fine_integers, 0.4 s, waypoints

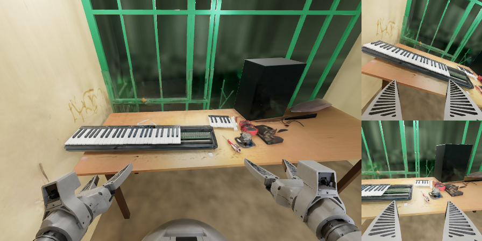R 224 -267 244, 95 -2 -33, -2 -100 0, 119. L 209 254 215, 92 -1 -38, 12 -94 33, 119. Base. Camera -115 24 638, 84 0 -55, -1 -100 0
22365,-26683,24443,25494,-310,18189,11905,20881,25444,21514,24147,4217,16107,11880,0,0,0

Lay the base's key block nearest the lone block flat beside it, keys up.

22368,-26683,24448,25492,-310,18191,11895,20905,25444,21540,24140,4216,16115,11880,1700,-980,-288
